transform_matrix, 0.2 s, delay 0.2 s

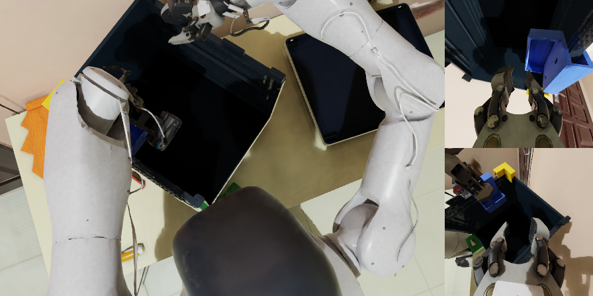R 550 -109 442, 23 83 -50, 96 -28 -3, 44. L 472 51 388, 27 -10 -96, -42 88 -21, 23. Camera 169 -7 1166, 16 -10 -98, -51 -86 0
right matrix: 0.165 0.960 0.227 0.550 0.478 -0.279 0.833 -0.109 0.863 -0.029 -0.504 0.442; gripper: 0.044
left matrix: -0.865 -0.425 0.267 0.472 -0.463 0.880 -0.101 0.051 -0.192 -0.211 -0.959 0.388; gripper: 0.023

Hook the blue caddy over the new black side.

right matrix: 0.165 0.960 0.226 0.550 0.477 -0.279 0.833 -0.109 0.863 -0.030 -0.504 0.442; gripper: 0.045
left matrix: -0.840 -0.388 0.380 0.458 -0.489 0.845 -0.217 0.044 -0.237 -0.368 -0.899 0.418; gripper: 0.024
